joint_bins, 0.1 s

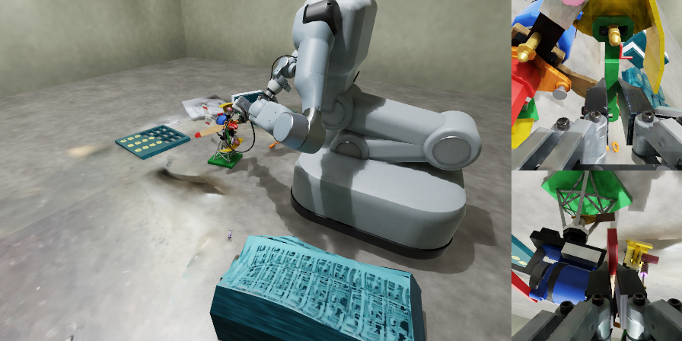R joints -5 28 -69 122 -128 30 -11, 379 -68 266, 41 50 -76, -87 46 -17, 5. L joints 79 -48 1 -118 -73 5 -9, 394 24 304, 71 -61 -36, -23 -67 70, 10. Camera -277 1069 770, 41 -73 -54, -87 -49 1

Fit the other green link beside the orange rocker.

128 128 128 128 128 128 128 0 127 129 130 127 135 128 126 0
